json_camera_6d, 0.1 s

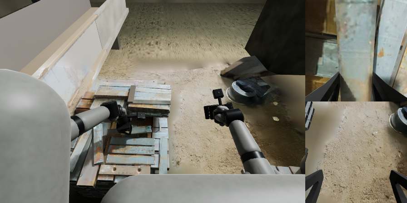R 336 42 810, 12 -8 99, 98 -16 -13, 89. L -125 151 792, 19 67 71, 12 71 -70, 42. Base. Camera 717, 0 -69 -72
{"right": {"position": [0.336, 0.042, 0.810], "rotation": [-0.169, -0.984, -0.055, 0.978, -0.161, -0.131], "gripper": 0.089}, "left": {"position": [-0.125, 0.151, 0.792], "rotation": [0.975, -0.213, -0.055, 0.115, 0.707, -0.697], "gripper": 0.042}, "base": [0.000, 0.000, 0.000]}

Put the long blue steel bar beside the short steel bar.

{"right": {"position": [0.336, 0.042, 0.810], "rotation": [-0.170, -0.984, -0.055, 0.978, -0.161, -0.131], "gripper": 0.089}, "left": {"position": [-0.110, 0.153, 0.801], "rotation": [0.981, -0.119, -0.153, -0.023, 0.713, -0.701], "gripper": 0.025}, "base": [0.000, 0.000, -0.001]}
